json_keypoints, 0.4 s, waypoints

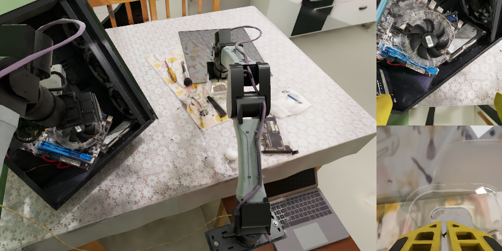R 580 -351 60, 51 -13 -85, -24 -97 0, 4. L 276 145 315, 49 -2 -87, 0 -100 2, 94. Camera -124 -5 719, 59 -18 -78, -30 -95 -1
{"right": {"points": [519.1, -335.4, 162.0, 582.6, -339.4, 59.7, 576.8, -362.6, 59.8]}, "left": {"points": [216.7, 147.7, 419.7, 275.3, 87.9, 316.4, 275.9, 202.3, 313.9]}}

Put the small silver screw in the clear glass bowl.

{"right": {"points": [518.5, -336.8, 140.7, 578.7, -340.7, 36.4, 573.0, -363.0, 36.4]}, "left": {"points": [216.6, 147.8, 419.8, 275.3, 88.1, 316.5, 275.8, 202.4, 314.0]}}
